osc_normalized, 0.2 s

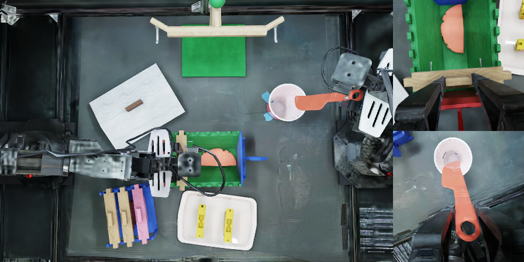R 114 -290 279, 13 24 -96, 93 -37 3, 21. L -19 59 126, 0 -46 -89, -100 0 0, 33. Camera 5 0 900, 7 2 -100, -1 -100 -2

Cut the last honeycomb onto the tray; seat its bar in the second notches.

[0.000, 0.000, 0.000, 0.000, 0.000, 0.000, 1.00, -0.001, 0.006, -0.003, 0.000, 0.000, 0.000, 1.00]
